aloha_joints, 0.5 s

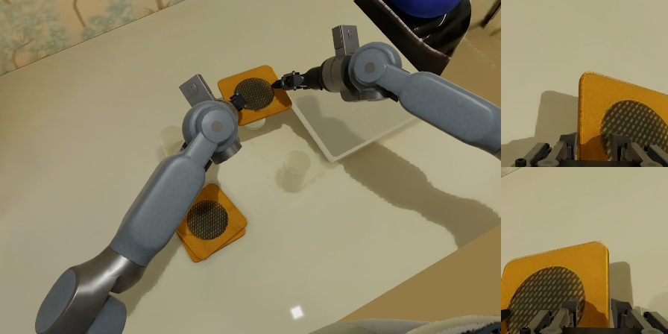R joints -6 39 -32 86 114 -34 29, 652 -206 139, 57 36 -74, 2 -91 -42, 31. L joints 7 -75 30 -81 -111 21 -59, 649 -81 137, 58 -33 -75, 3 -91 42, 32. Camera 131 82 971, 38 -15 -91, -38 -93 0
[0.120, -1.306, 0.526, -1.418, -1.936, 0.360, -1.027, 0.31, -0.104, 0.675, -0.556, 1.495, 1.993, -0.602, 0.500, 0.30]

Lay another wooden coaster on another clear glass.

[0.103, -1.237, 0.536, -1.477, -1.987, 0.360, -1.033, 0.29, -0.021, 0.613, -0.659, 1.493, 2.035, -0.596, 0.446, 0.29]
